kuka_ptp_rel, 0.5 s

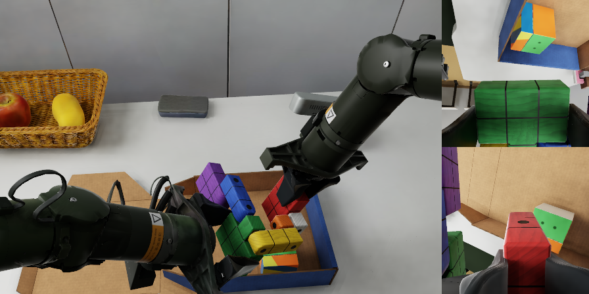R joints 31 91 -62 23 55 4, 239 -71 187, -5 40 -91, 26 -88 -40, 23. L joints -50 76 -30 89 -20 107, 170 12 170, 21 -75 -63, 96 29 -3, 71. Camera -85 41 652, 66 -3 -75, -5 -100 0

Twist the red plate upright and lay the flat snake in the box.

R: PTP_REL {A1 0.05, A2 -0.08, A3 0.16, A4 0.18, A5 -0.04, A6 -0.17}
R: GRIP(8.9)
L: PTP_REL {A1 0.29, A2 0.07, A3 0.32, A4 -1.87, A5 -0.69, A6 2.44}
L: GRIP(54.6)
